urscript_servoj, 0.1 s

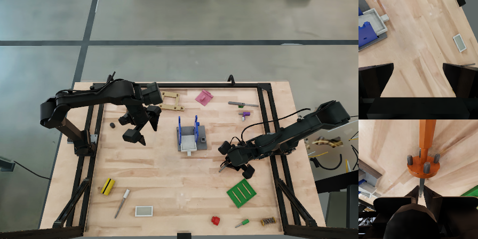R joints 18 77 27 -15 2 149, -76 -205 27, -9 41 -91, -68 -69 -25, 8. L joints 15 91 83 -73 29 -143, -2 139 213, -43 -27 -86, -84 46 28, 79. Camera -302 28 1027, 42 -1 -91, 0 -100 1
servoj([0.3112, 1.3457, 0.4650, -0.2531, 0.0351, 2.6029]) # right
rq_move(228) # right
servoj([0.2689, 1.5843, 1.4487, -1.2756, 0.5028, -2.4888]) # left
rq_move(4) # left

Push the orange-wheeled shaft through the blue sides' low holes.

servoj([0.3102, 1.3045, 0.4974, -0.3181, 0.0347, 2.6021]) # right
rq_move(255) # right
rq_move(0) # left
